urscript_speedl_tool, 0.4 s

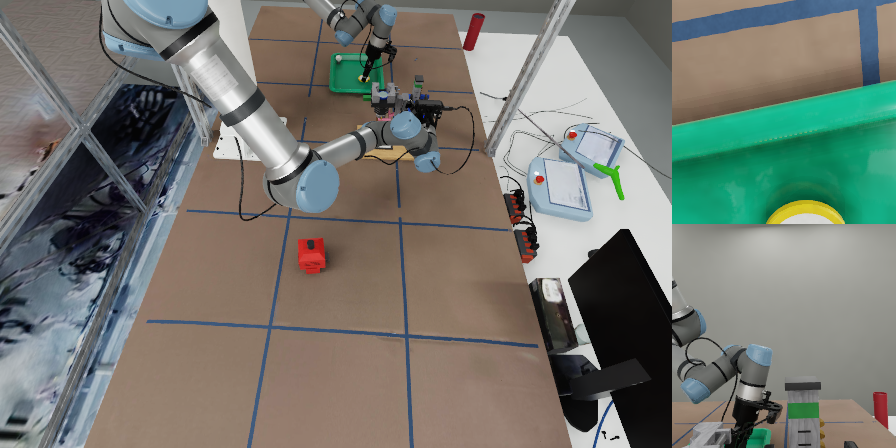R 299 740 1046, 4 -1 100, 100 0 -4, 47. L 153 980 1551, -24 97 3, -23 -3 -97, 80. Camera 1005, 1 82 57, 100 -1 0

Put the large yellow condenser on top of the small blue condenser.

speedl(in_tool([0.000, 0.000, 0.000, 0.00, 0.00, 0.00]), a=5) # right
rq_move(117) # right
speedl(in_tool([-0.001, 0.001, 0.001, 0.00, 0.00, 0.00]), a=5) # left
rq_move(21) # left
